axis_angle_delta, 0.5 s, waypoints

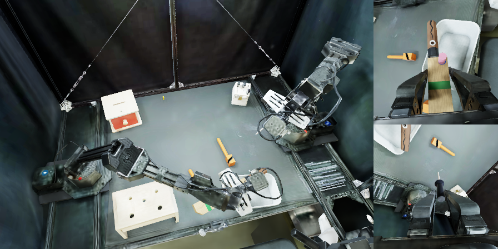R -96 -237 286, 27 10 -96, 76 59 28, 14. L -230 -104 109, 38 -54 -75, -93 -24 -29, 42. Camera -510 150 905, 60 -13 -79, -22 -97 -1

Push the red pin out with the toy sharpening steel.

right position: 5.8 -1.3 1.0; rotation: -0.26 -0.46 -0.85 6.6; gripper: 0.0
left position: 3.0 -0.3 1.4; rotation: 0.19 -0.93 -0.33 5.5; gripper: 2.5
